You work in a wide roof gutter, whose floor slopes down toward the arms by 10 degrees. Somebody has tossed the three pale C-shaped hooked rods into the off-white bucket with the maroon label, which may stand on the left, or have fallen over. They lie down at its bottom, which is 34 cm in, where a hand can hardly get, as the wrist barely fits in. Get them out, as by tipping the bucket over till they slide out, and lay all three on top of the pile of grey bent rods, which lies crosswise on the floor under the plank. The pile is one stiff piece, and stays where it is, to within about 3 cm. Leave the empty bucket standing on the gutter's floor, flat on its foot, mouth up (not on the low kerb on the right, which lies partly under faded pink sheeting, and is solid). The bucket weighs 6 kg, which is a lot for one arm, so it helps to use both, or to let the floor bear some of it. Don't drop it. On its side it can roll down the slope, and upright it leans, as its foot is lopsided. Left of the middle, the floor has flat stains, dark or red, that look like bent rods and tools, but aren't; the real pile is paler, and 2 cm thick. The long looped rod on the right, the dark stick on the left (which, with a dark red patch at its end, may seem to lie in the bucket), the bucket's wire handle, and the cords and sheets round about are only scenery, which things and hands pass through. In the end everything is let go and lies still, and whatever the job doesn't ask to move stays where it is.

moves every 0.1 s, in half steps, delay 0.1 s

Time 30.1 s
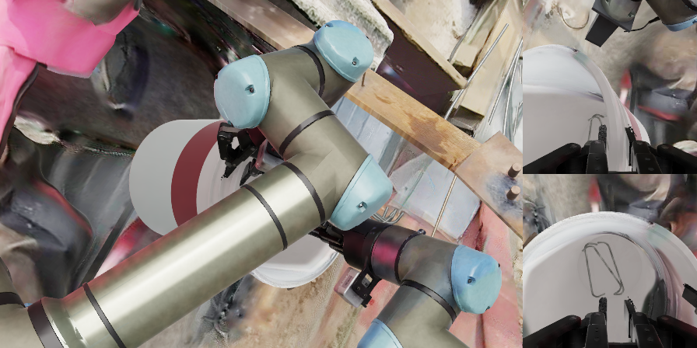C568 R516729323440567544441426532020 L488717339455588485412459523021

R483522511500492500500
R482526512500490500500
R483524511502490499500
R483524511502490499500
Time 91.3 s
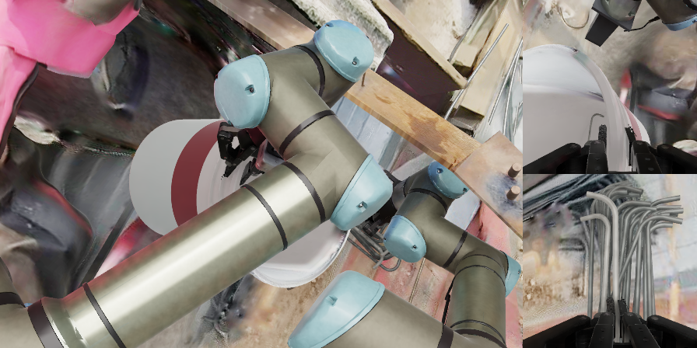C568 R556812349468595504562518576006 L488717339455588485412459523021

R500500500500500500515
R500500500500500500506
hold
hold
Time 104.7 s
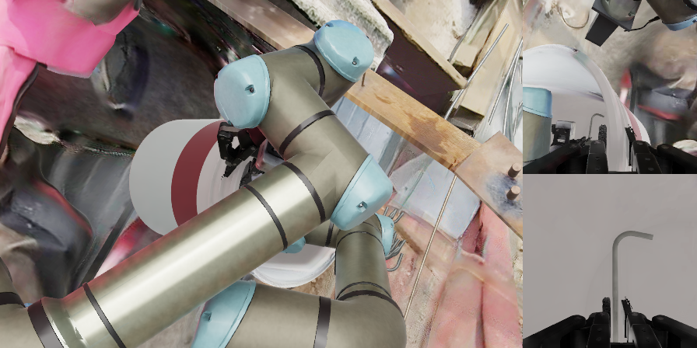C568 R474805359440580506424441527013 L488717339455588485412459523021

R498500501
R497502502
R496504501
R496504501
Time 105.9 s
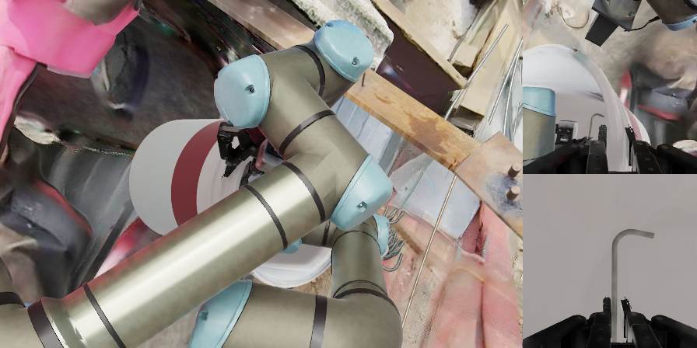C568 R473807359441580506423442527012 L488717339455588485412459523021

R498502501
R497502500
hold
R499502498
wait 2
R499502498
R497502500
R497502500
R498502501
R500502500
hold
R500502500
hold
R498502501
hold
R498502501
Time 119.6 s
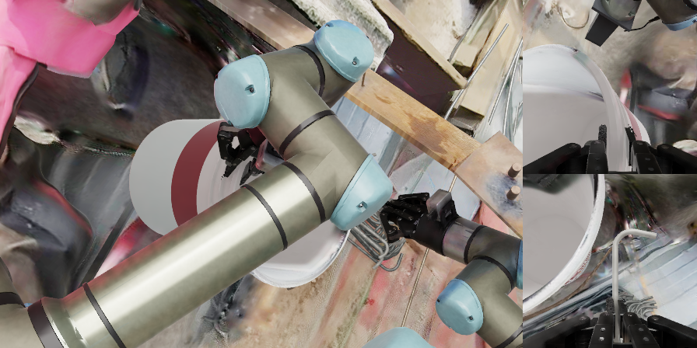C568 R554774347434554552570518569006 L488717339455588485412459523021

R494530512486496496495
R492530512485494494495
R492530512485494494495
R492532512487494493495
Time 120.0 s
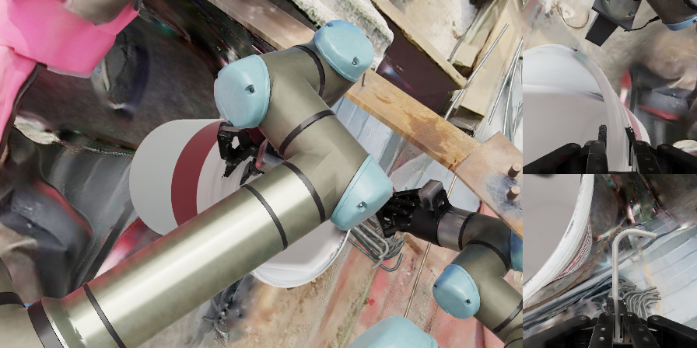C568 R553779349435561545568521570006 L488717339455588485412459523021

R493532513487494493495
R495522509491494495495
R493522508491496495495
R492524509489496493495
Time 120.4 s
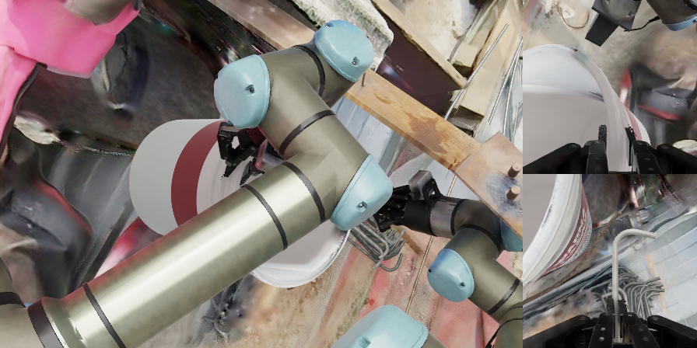C568 R552783351436566539567523570006 L488717339455588485412459523021

R490532513487494490495
R492532512486492488495
R493528511488494492495
R493526511487494490495
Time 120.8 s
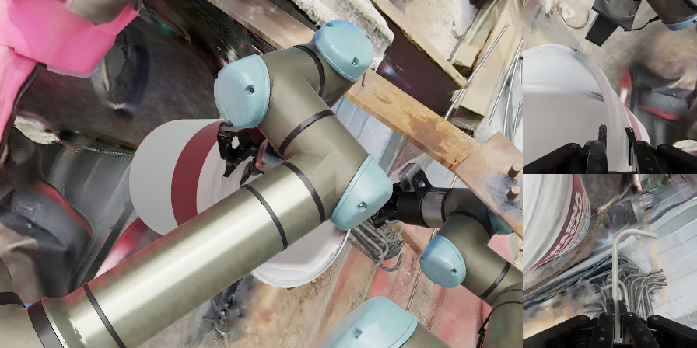C568 R550789353439574530566525571006 L488717339455588485412459523021

R493528511487494487495
R492530512485492484495
R492530512486492486495
R492530512488492484495
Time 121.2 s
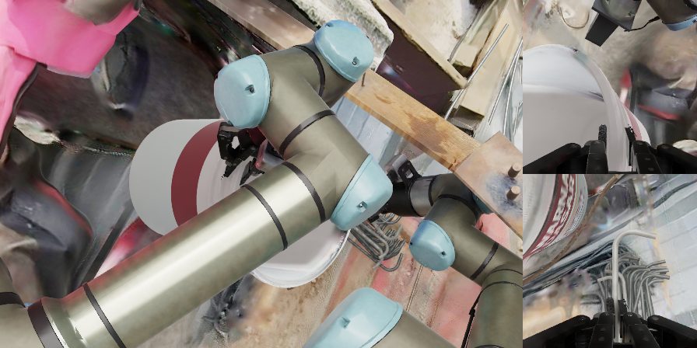C568 R549793355445581521565525572006 L488717339455588485412459523021

R493532511488494484495
R493532511488494482495
R495528509488494484495
R496526508490494487495
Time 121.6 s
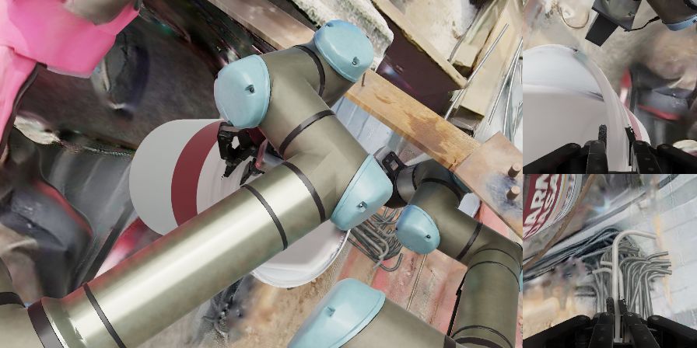C568 R547799357453588512564524573006 L488717339455588485412459523021

R498524507494496492495
R498522507495498494495
R499520506497498492495
R499518506495498494495
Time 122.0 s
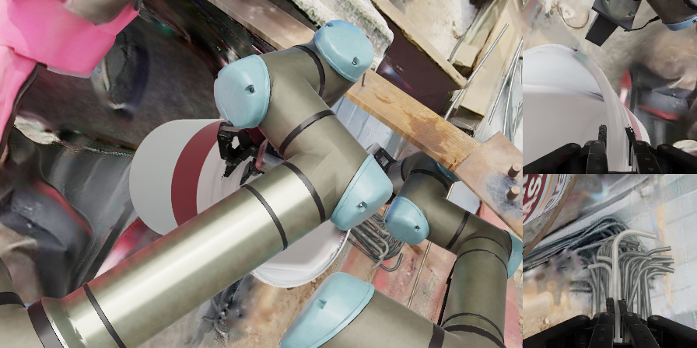C568 R547803358458590508564524573006 L488717339455588485412459523021

R498518504496498495495
R498516504496498495495
R500512503
R501510504
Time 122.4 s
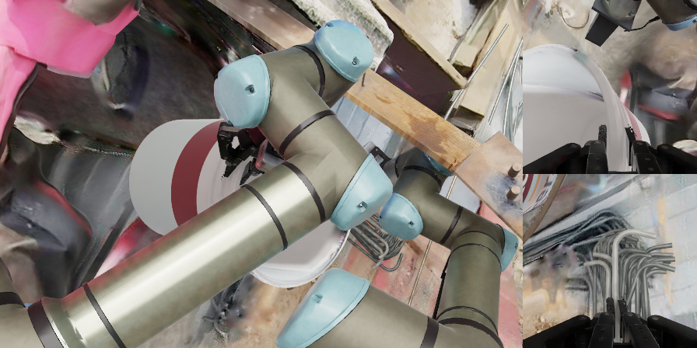C568 R547805359461592505563523574006 L488717339455588485412459523021

R500512503
R501512502
R501512502
R501510502
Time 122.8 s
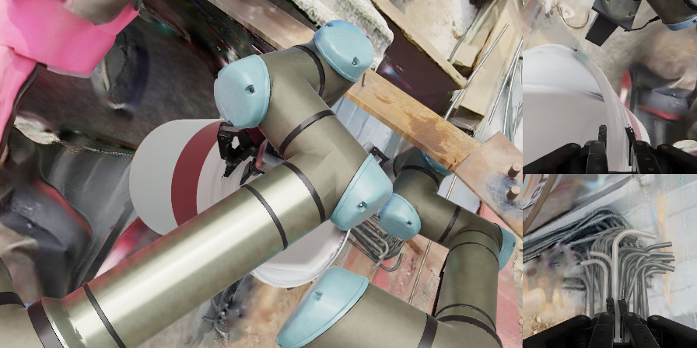C568 R547806359461592505563523574006 L488717339455588485412459523021

R501510502
R501508502
R501508502
R500508503
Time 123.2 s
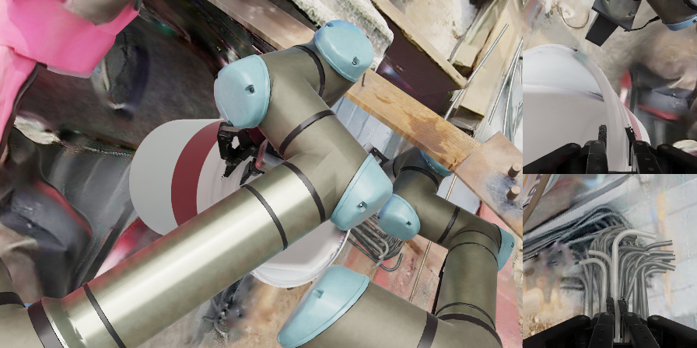C568 R547808359461592505563523574006 L488717339455588485412459523021

R500508503
R501508502
R501506502
R501506502
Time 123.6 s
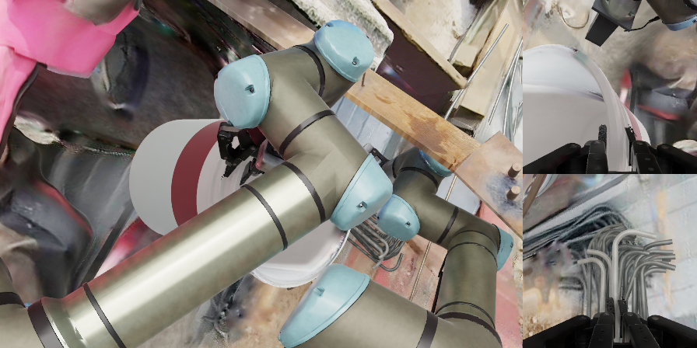C568 R547809359461592505563523574006 L488717339455588485412459523021

R501508502
R501508502
R501508502
R501506502
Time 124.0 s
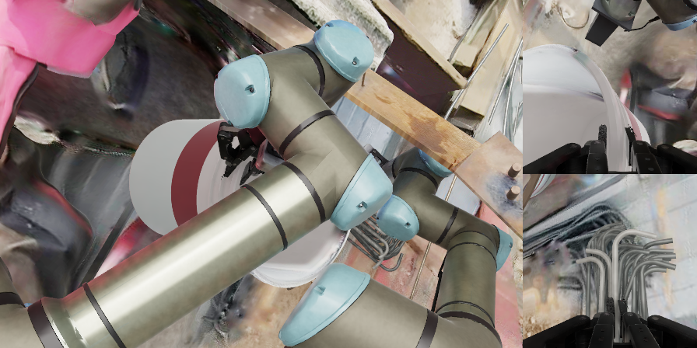C568 R547810359461592505563523574006 L488717339455588485412459523021

R501506502
R501504502
R500502500
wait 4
R500500500500500500515
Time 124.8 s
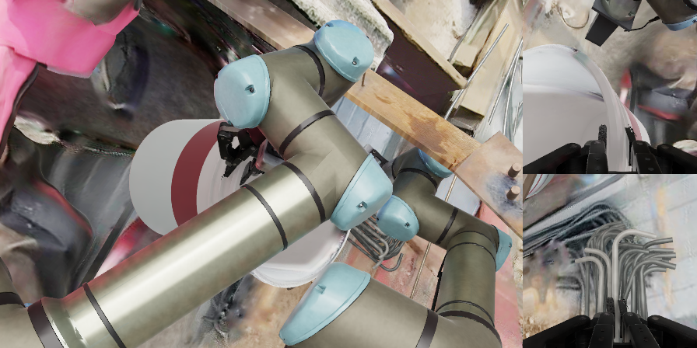C568 R547810359461592505563523574006 L488717339455588485412459523021

R500500500500500500515
R500500500500500500515
R500500500500500500505
R499490498
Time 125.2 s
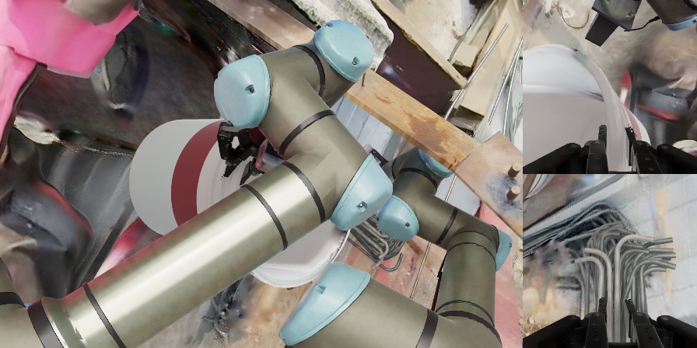C568 R547810359461592505563523574021 L488717339455588485412459523021

R499480498
R498472497 L500500500
R498474497
R498480497
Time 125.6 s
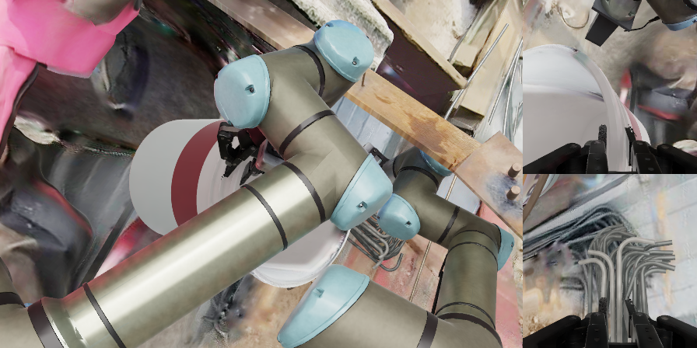C568 R547807359461592505563523574020 L488717339455588485412459523021

R503484495
R508486494
R508490497
R508490497
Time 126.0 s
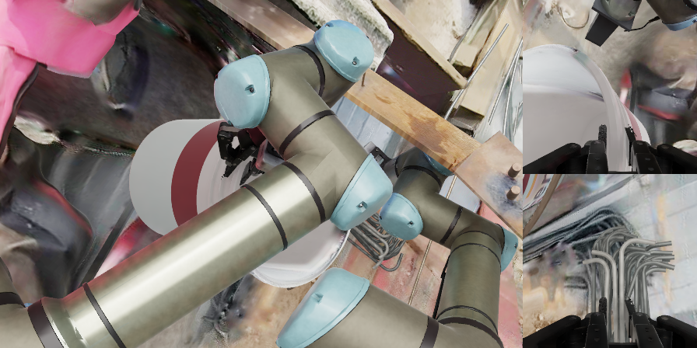C568 R548805358460592505564523574020 L488717339455588485412459523021

R508490497
R509488495
R506490495
R506490495
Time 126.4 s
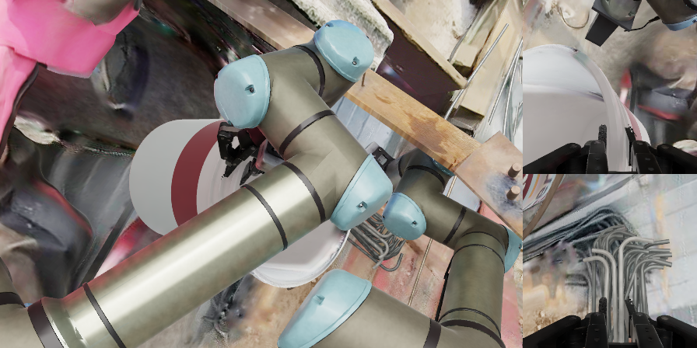C568 R549804358460592505563523574020 L488717339455588485412459523021

R506490495
R506490495
R505492496
R505492496
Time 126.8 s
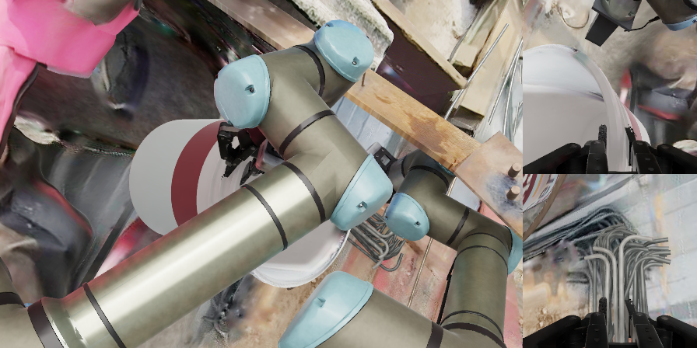C568 R550802357460592505563523574020 L488717339455588485412459523021

R506492498
R504492499
R503494498
R504494499
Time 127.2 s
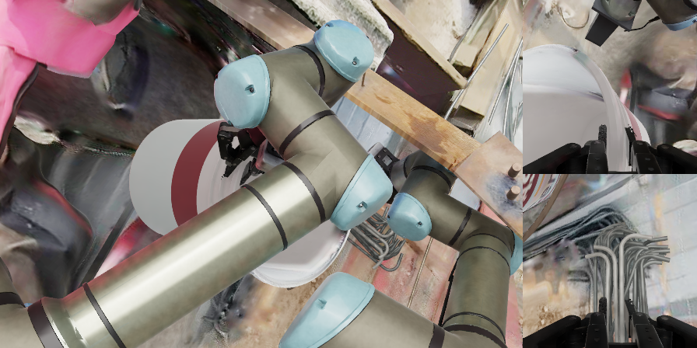C568 R551802356460592505563523574020 L488717339455588485412459523021

R504492499
R503494498
R504492499
R506492498
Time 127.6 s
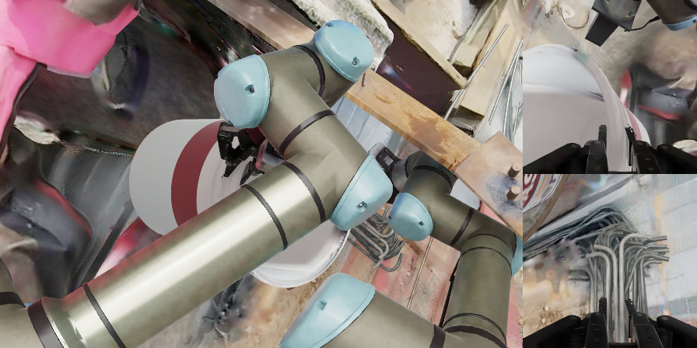C568 R551801356460592505563523574020 L488717339455588485412459523021

R504494499
R504492499
R503494498
R503494498
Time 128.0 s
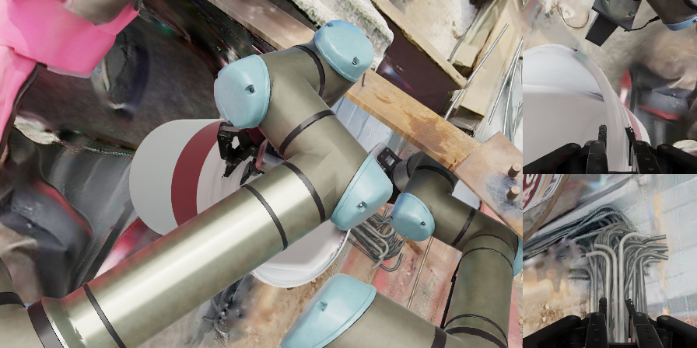C568 R552800356460592505563523574020 L488717339455588485412459523021

R502496499
R502496499
hold
hold
hold
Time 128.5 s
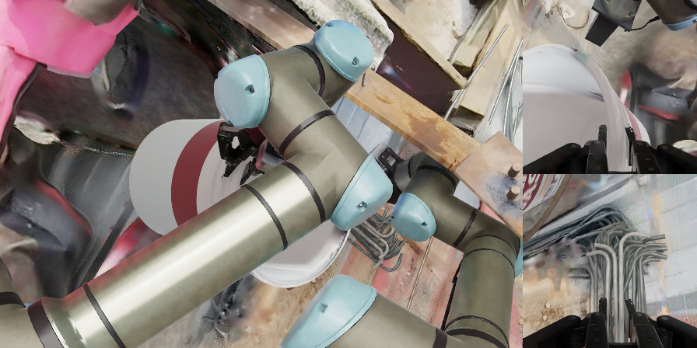C568 R552800356461592505563523574020 L488717339455588485412459523021

hold
L497500500
L496500501
L491500502
L488500504499500498490
L481498505499500496490
L478498507498500494490
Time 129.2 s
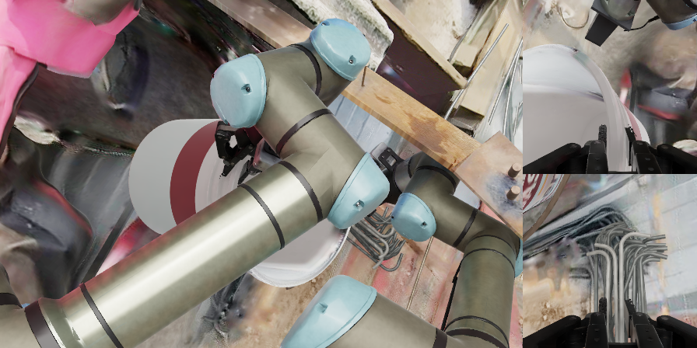C568 R552800355461592505563523574020 L487716340456588485411460523021

L472496507498500494490
L472496510498500494490
L468496508497500492490
L468496508497500492490
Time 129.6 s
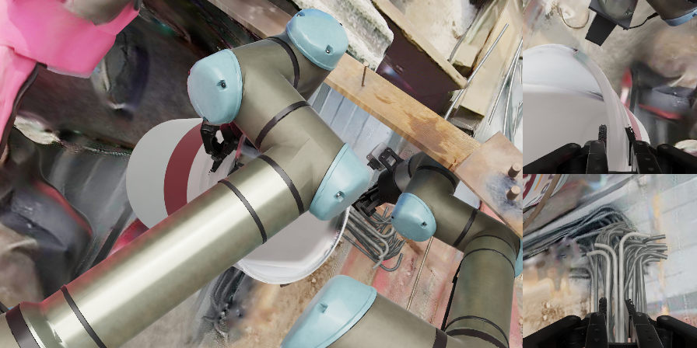C568 R552800355461592505563523574020 L482715341460590484410464524021

L468496508497502492490
L469496509497502492490
L469496509497502492490
L469498509497500492490
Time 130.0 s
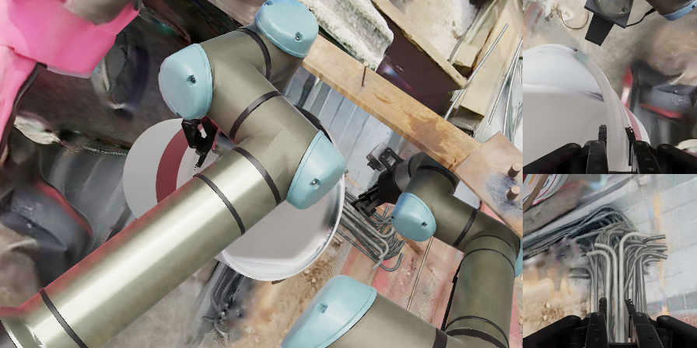C568 R552800355461592505563523574020 L476714343464592482409469526021

L469498506497500492490
L468498508497500492490
L468498508497502492490
L469498509497502492490
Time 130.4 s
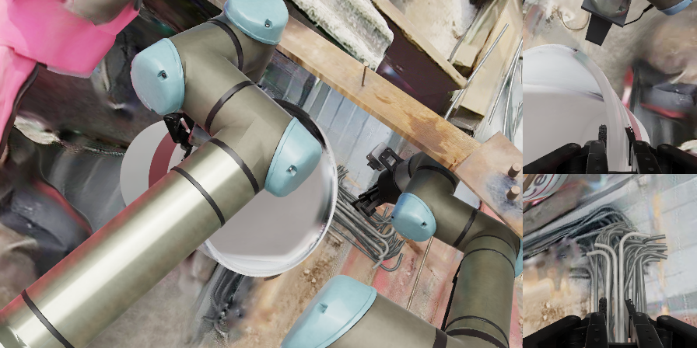C568 R552800355461592505563523574020 L471714345468593481407474527021

L469500509497502492490
L469500509497500492490
L468500508497500492490
L468500508497500492490
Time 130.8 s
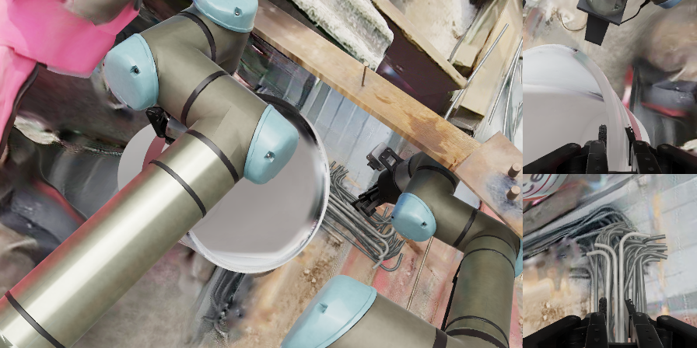C568 R552800355461592505563523574020 L465714347472594480406479528021

L468500508497502492490
L469500509498502491490
L471502508498502491490
L471502508498500491490
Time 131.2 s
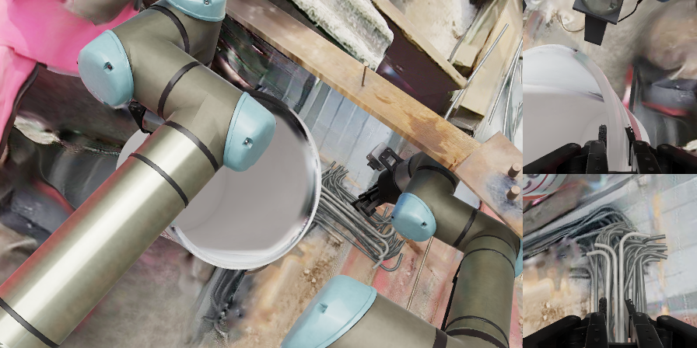C568 R552800355461592505563523574020 L460714348476595479406483530021

L469502509497500492490
L469502509497500492490
L469502509497502492490
L500500500500500500490
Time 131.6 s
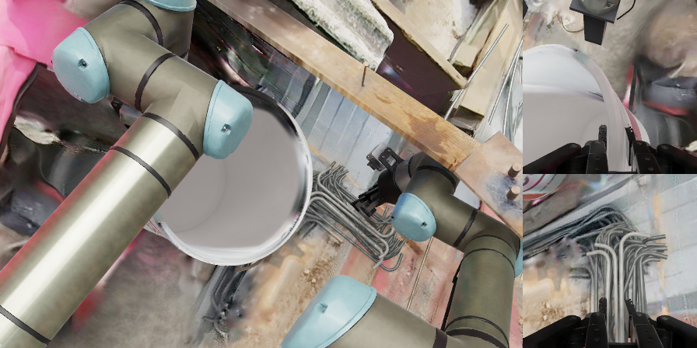C568 R552800355461592505563523574020 L454714350481596477405489530021

L500500500500500500490
L513498494
L509498495
L512496493
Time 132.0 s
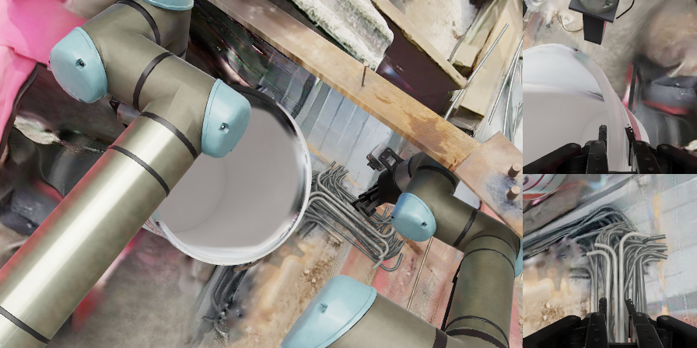C568 R552800355461592505563523574020 L455714350480595478406487530021

L508498494
L509498495
L519496492
L527496489
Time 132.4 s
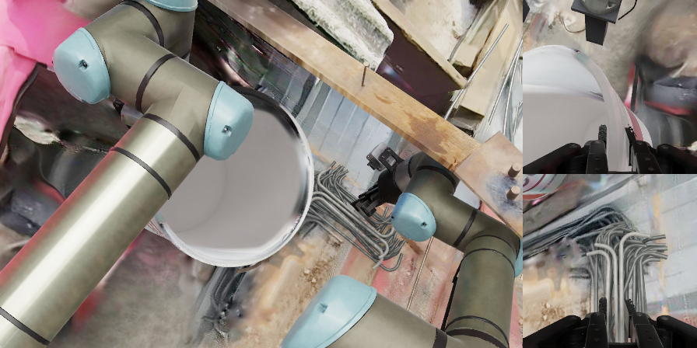C568 R552800355461592505563523574020 L457714349481595477405488530021

L527496489
L524486486
L522486485
L504486492
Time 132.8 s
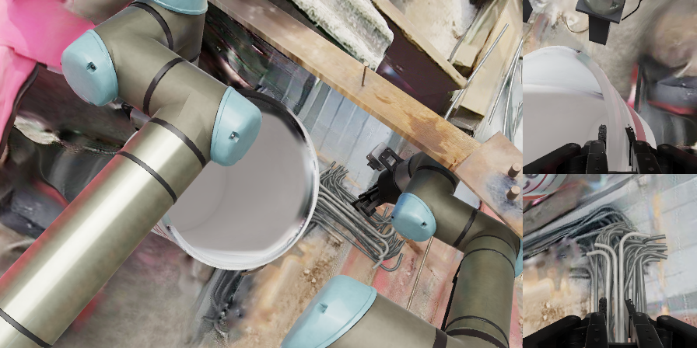C568 R552800355461592505563523574020 L459713349481596478406488531021

L520488484
L523488484
L520488487
L515490490
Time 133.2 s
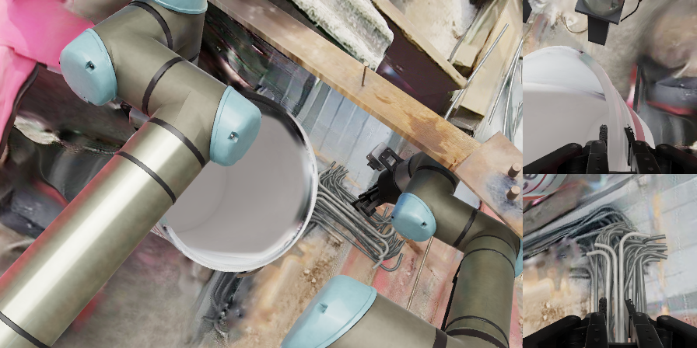C568 R552800355461592505563523574020 L460712348481596478406488531019

L508492494
L506496495
L507494492
L508498494497498500484
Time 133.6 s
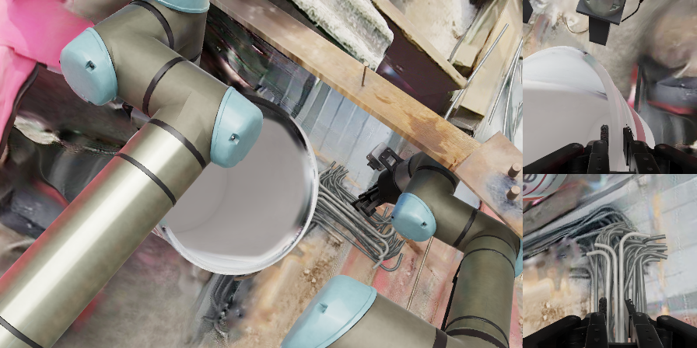C568 R552800355461592505563523574020 L460711348481596478406488531017

L505498493497498500484
L503500498500500500484
L503500495
hold
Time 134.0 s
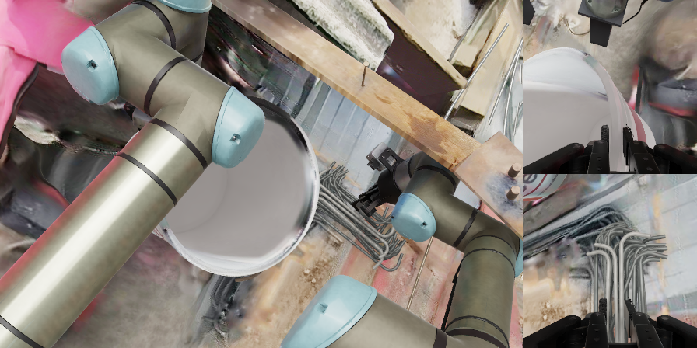C568 R552800355461592505563523574020 L461711347481596478405489531016

hold
hold
hold
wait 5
R494492499510502510524
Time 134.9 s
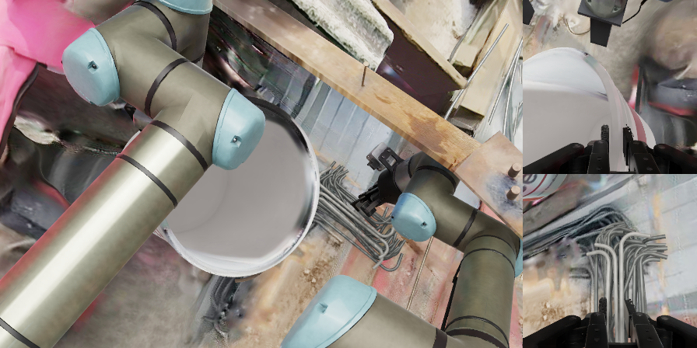C568 R552800355461592505563523574020 L461711347481596478406488531016

R488482497522506521524
R485472494531508526524
R484468492533506525512
R483462491535506521500
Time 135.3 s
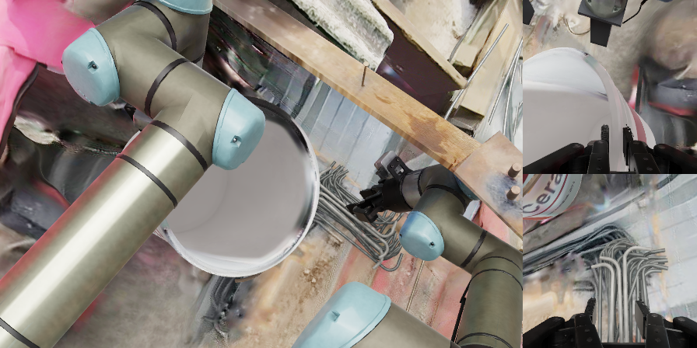C568 R550795355449583522563520575044 L461711347481596478406488531016

R481456489535506518500
R480446488537504511500
R479438486541502506500
R478430485540502499500
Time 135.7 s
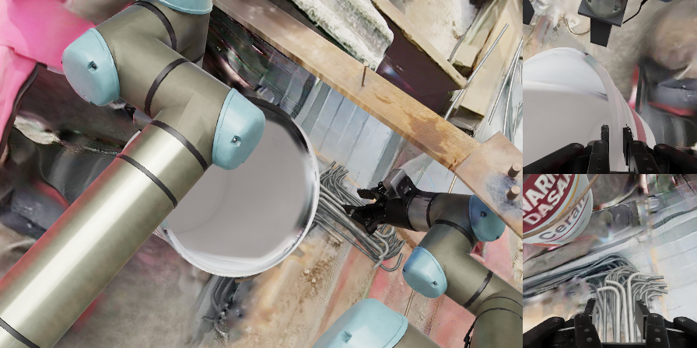C568 R546786352443571542564507576044 L461711347481596478406488531016

R478426485539502495500
R479424486533498490500
R479424486530496486500
R478424489524496481500
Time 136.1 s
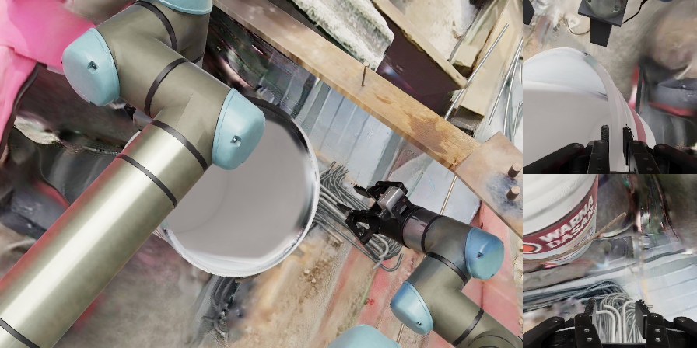C568 R542772350446563556563487576044 L461711347481596478406488531016

R480424491522496480500
R479424493517494476500
R481424495514494476500
R480424498510492477500
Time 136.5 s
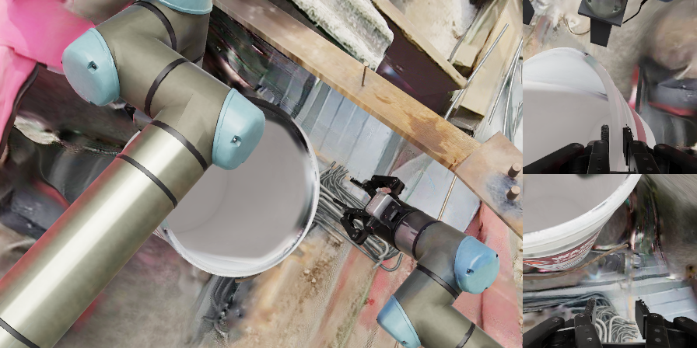C568 R538758348453563562558469575044 L461711347481596478406488531016

R480426501507492477500
R478430502504492479500
R478434505504492482500
R478440507500492487500
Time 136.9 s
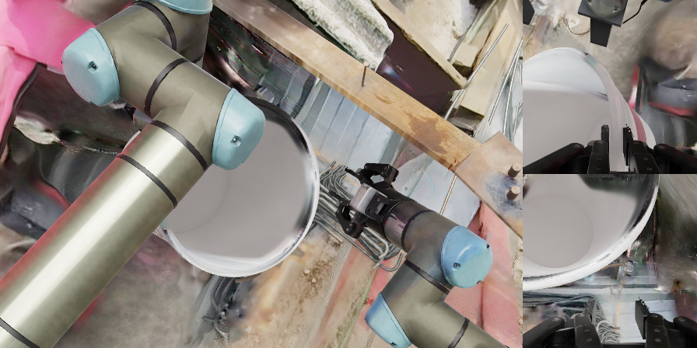C568 R535747348458566562550460576044 L461711347481596478406488531016

R476446509498492488500
R473448511497492490500
R470448514498492491500
R462444520497490492500
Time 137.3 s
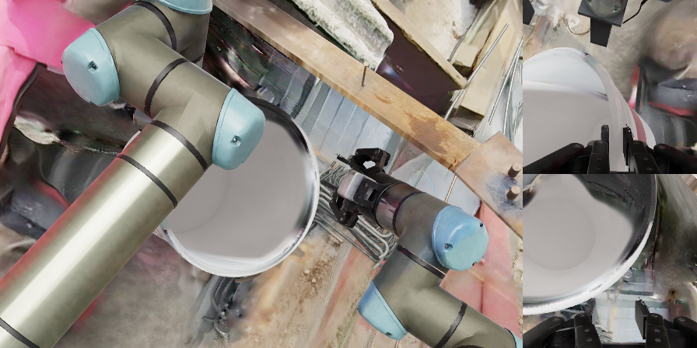C568 R530735350460570559543457580044 L461711347481596478406488531016

R458442521495490494500
R450436527492488493500
R447434529492486493500
R436426538491484495500
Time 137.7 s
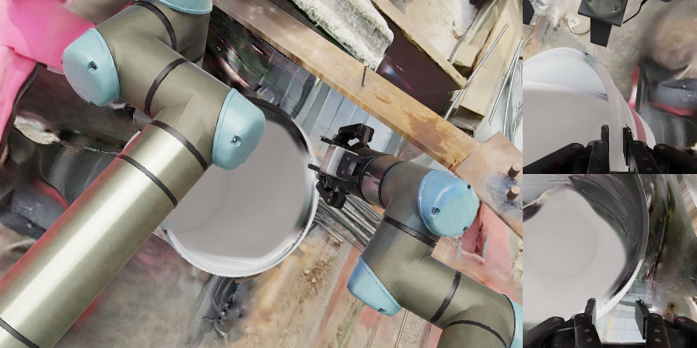C568 R523726354459573554536458583044 L461711347481596478406488531016

R428424542491484495500
R443446535492488496500
R462472523495494497500
R477488516496496498500
